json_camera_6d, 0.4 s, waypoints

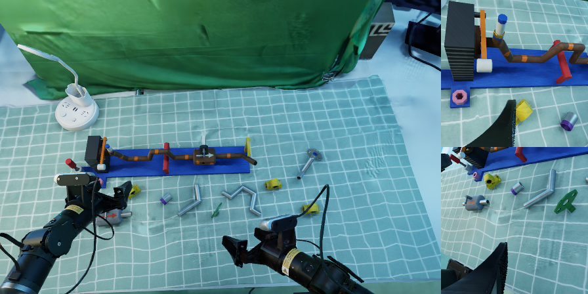R 55 212 719, -65 -17 74, 75 1 66, 100. L -271 98 764, 22 -36 91, 97 -2 -25, 82. Camera 902, 2 -43 -90
{"right": {"position": [0.055, 0.212, 0.719], "rotation": [0.118, -0.986, -0.118, 0.754, 0.012, 0.657], "gripper": 0.100}, "left": {"position": [-0.271, 0.098, 0.764], "rotation": [-0.108, -0.932, -0.345, 0.969, -0.022, -0.245], "gripper": 0.082}}

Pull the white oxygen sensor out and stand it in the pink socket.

{"right": {"position": [0.054, 0.212, 0.719], "rotation": [0.118, -0.985, -0.124, 0.755, 0.008, 0.655], "gripper": 0.100}, "left": {"position": [-0.307, 0.036, 0.810], "rotation": [0.018, -0.840, -0.543, 0.998, 0.045, -0.036], "gripper": 0.040}}
